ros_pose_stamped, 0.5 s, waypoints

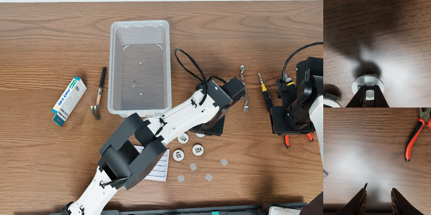R 245 -290 142, -1 1 -100, 4 -100 -1, 26. L 276 -91 31, -2 1 -100, -21 -98 -1, 10. Camera 24 4 926, 34 3 -94, 0 -100 -3
right_pose: {position: {x: 0.2453, y: -0.2902, z: 0.1422}, orientation: {x: -1.000, y: -0.018, z: 0.007, w: 0.004}}
right_gripper: {position: 0.0259}
left_pose: {position: {x: 0.2758, y: -0.0908, z: 0.0307}, orientation: {x: -0.994, y: 0.106, z: 0.011, w: 0.006}}
left_gripper: {position: 0.0100}

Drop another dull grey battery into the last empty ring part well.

right_pose: {position: {x: 0.2456, y: -0.2900, z: 0.1423}, orientation: {x: -1.000, y: -0.019, z: 0.006, w: 0.004}}
right_gripper: {position: 0.0254}
left_pose: {position: {x: 0.2768, y: -0.0863, z: 0.0764}, orientation: {x: -0.991, y: 0.131, z: -0.007, w: -0.008}}
left_gripper: {position: 0.0200}
